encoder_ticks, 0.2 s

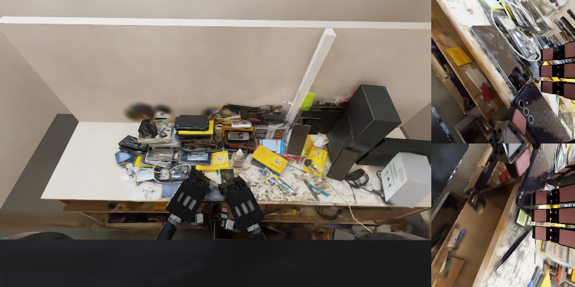R joints 108 -100 -129 -12 17 -71 -9, 399 -44 32, 27 92 -27, 94 -31 -13, 60, tips -27 91 161, -23 151 178, -27 175 154, -26 194 127. L joints 75 101 145 32 144 -50 44, 431 80 25, 22 -78 -58, -97 -25 -3, 79, tips -28 -96 158, -8 -180 188, -14 -201 161, -14 -218 131. Torso joints 11. Base. Camera 114 1 926, 55 0 -83, 0 -100 0
3275,905,580,1916,2237,1242,1941,60,-27,91,161,-23,151,178,-27,175,154,-26,194,127,2902,3193,3702,2417,3681,1473,2549,79,-28,-96,158,-8,-180,188,-14,-201,161,-14,-218,131,11,0,0,2048

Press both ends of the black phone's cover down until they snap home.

3285,897,579,1947,2239,1223,1947,59,-28,91,161,-23,151,178,-27,175,155,-26,194,127,2902,3193,3702,2417,3681,1473,2549,78,-29,-96,158,-8,-180,187,-15,-200,160,-14,-219,131,11,0,0,2048
